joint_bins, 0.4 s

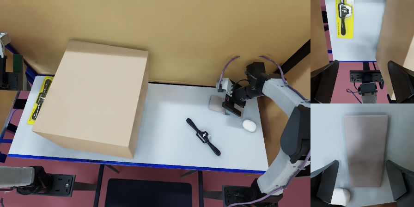R joints 2 116 81 -48 -27 -73, 385 -340 34, 8 46 -88, 97 -23 -3, 87. L joints 10 86 109 -88 5 9, 274 440 307, 43 -1 -90, 0 -100 2, 87. Camera 1 -5 860, 40 0 -91, 6 -100 3

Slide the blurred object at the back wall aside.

128 132 126 135 128 128 255 128 128 128 128 128 128 255
